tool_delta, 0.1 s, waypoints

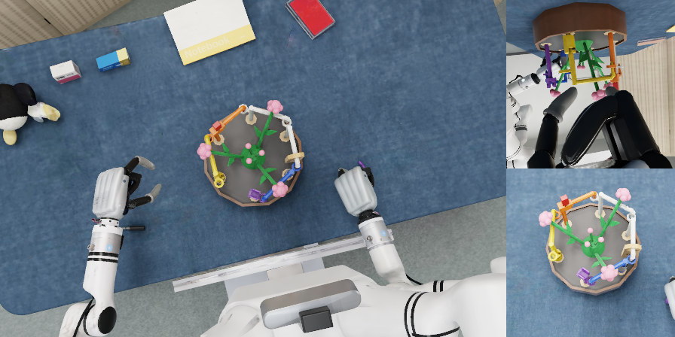R 275 986 64, 21 96 16, -60 0 80, 24, tips -21 101 116, -37 122 138, -30 83 79, -44 83 63, -60 81 54. L -220 845 64, 88 34 34, -32 -10 94, 35, tips 19 95 124, 41 126 141, 32 81 77, 43 81 61, 56 86 48. Camera 1008, 0 99 10, 100 0 0

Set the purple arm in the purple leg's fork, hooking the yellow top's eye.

R508500505500500499498t500500500 L500500500500500500506t500501499i500499500
